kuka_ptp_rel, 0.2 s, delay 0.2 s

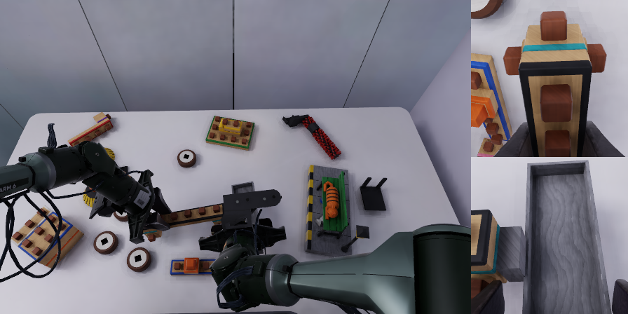R joints 72 105 -49 -58 48 109, 229 -55 95, 61 -9 -78, 6 -99 16, 66. L joints -15 100 -52 -36 48 -88, 253 121 83, -11 -45 -89, 99 6 -15, 31. Camera 2 -33 704, 55 -1 -83, -2 -100 0

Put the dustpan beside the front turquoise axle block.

R: PTP_REL {A1 -3.12, A2 -4.85, A3 0.53, A4 3.89, A5 1.11, A6 -6.26}
R: GRIP(67.2)
L: PTP_REL {A1 0.00, A2 0.00, A3 0.00, A4 0.00, A5 0.00, A6 0.14}
L: GRIP(0.0)
